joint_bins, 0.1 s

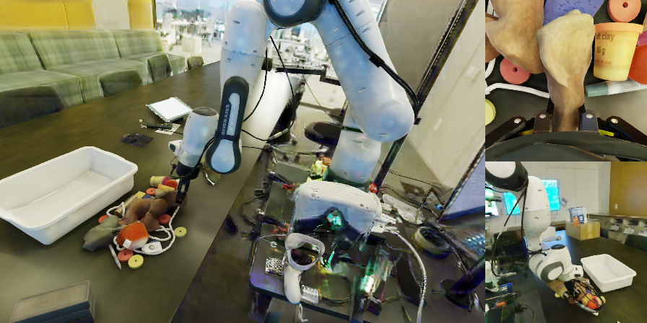R joints 3 39 2 -137 -11 189 -4, 506 73 44, 20 7 -98, 35 -94 0, 26. Camera 181 650 622, 17 -84 -52, -95 -28 14

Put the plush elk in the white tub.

127 125 129 126 128 126 128 1
